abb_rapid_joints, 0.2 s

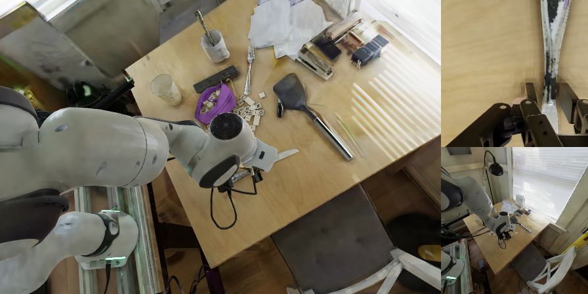R joints -6 29 11 -136 -22 164 22, 479 71 14, -1 -1 -100, -7 100 -1, 30. Camera 552 -198 868, -17 41 -90, 92 -27 -29
MoveAbsJ [-5.8,29.3,10.7,-136.0,-22.0,163.9,21.6], vmax, fine, tool0;
g_MoveTo 29.6;

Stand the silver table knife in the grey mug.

MoveAbsJ [-5.7,29.4,10.6,-136.9,-23.6,165.7,22.2], vmax, fine, tool0;
g_MoveTo 29.7;
